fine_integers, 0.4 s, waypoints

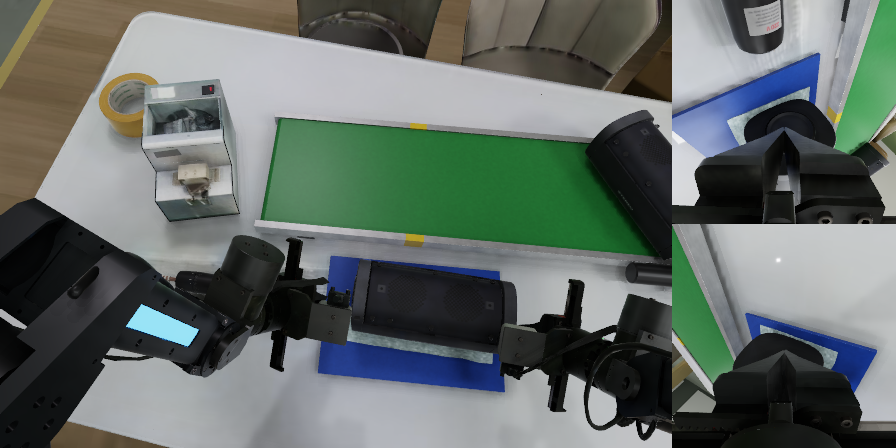R 316 -261 69, 47 33 -82, -88 6 -47, 0. L 328 42 86, 37 -52 -77, 87 -9 48, 0. Camera 141 3 760, 41 3 -91, 9 -100 0
31559,-26054,6907,-18213,17759,-1481,0,32813,4175,8631,19220,15191,-428,0

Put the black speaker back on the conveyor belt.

31570,-26056,6909,-18227,17754,-1494,0,31992,4500,7857,19290,15569,-621,0
